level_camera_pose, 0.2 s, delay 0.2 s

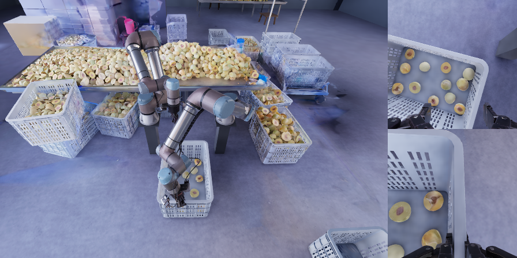R -28 1126 508, 31 95 -5, 2 -6 -100, 16. L -104 868 942, 2 99 -13, -28 13 95, 75. Camera 1380, 2 69 72, 100 -3 0
R493782377531595495502494400016 L474717486502599487472513595075

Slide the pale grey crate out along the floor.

R503784353532595499511495401000 L466735469500600498486502599074
